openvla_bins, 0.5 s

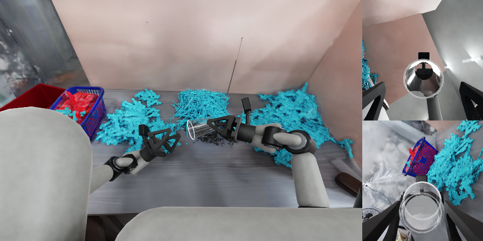R 104 13 601, -88 -23 42, 36 27 89, 50. L -28 49 643, 78 -61 -11, -34 -27 -90, 87. Base. Camera 642, 0 -69 -72

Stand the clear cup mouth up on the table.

128 128 128 128 128 129 141 130 132 127 127 130 129 249 128 128 128
